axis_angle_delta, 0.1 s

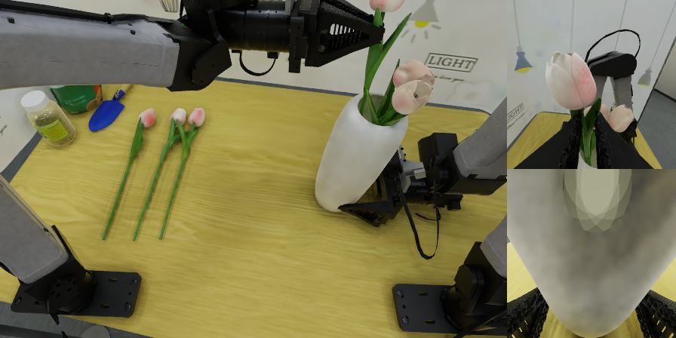R 204 -147 40, 4 100 -6, 100 -4 0, 87. L 240 -117 334, -17 -98 6, -98 17 13, 16. Camera -90 -1 544, 55 5 -84, 5 -100 -3

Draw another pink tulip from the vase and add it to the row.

right position: 0.0 0.0 0.4; rotation: 0.97 0.06 0.22 1.1; gripper: 8.1
left position: -0.1 0.4 1.6; rotation: 0.10 -0.96 -0.26 0.4; gripper: 0.7
